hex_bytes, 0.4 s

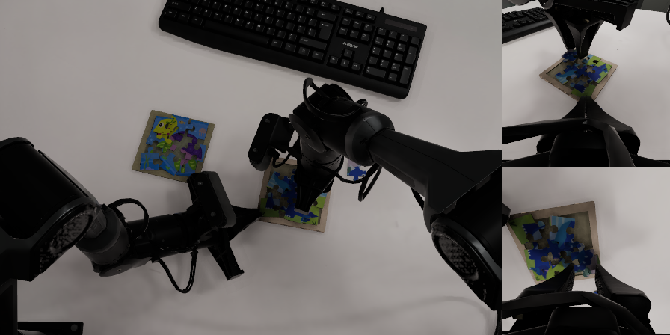R 94 824 275, 6 100 2, 36 -4 93, 29. L -7 837 212, 78 53 33, 39 0 -92, 0. Camera 852, -1 94 33, 100 1 0

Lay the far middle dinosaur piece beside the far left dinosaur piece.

8018097F6800800800B97804803805800800800FFF
